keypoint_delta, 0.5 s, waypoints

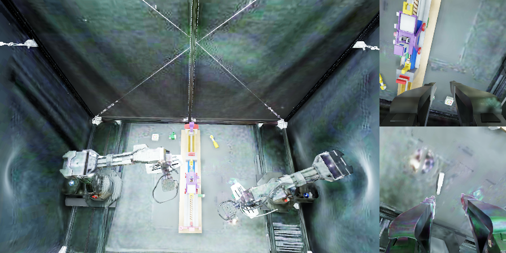R 250 1044 126, -12 99 -4, -50 -3 87, 33. L -85 942 263, 1 100 4, -97 2 -26, 21. Camera 1216, 2 89 45, 100 -2 0

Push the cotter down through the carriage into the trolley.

R485543495529501515539504510 L500500500504500501496500499
